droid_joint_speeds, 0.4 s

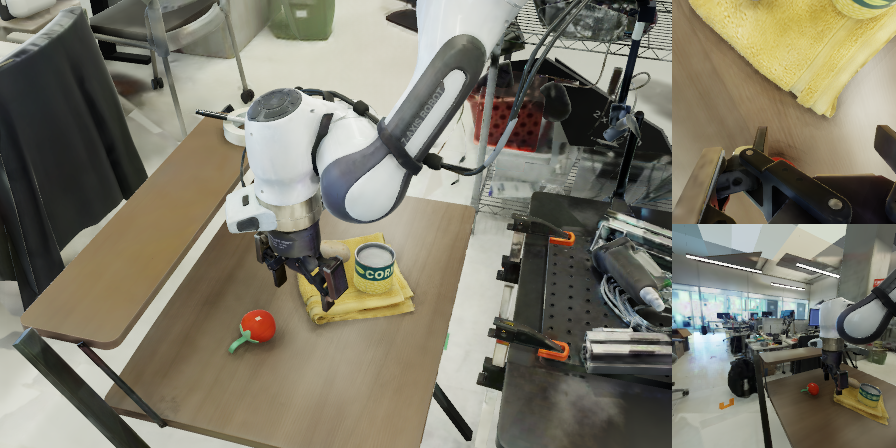R joints 2 52 11 -93 -24 139 -43, 641 127 60, -5 -12 -99, -95 31 1, 89. Camera 326 907 812, 26 -76 -59, -95 -32 0

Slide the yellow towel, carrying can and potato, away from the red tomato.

[-0.02, -0.02, 0.00, -0.08, -0.08, 0.03, -0.09, 0.01]
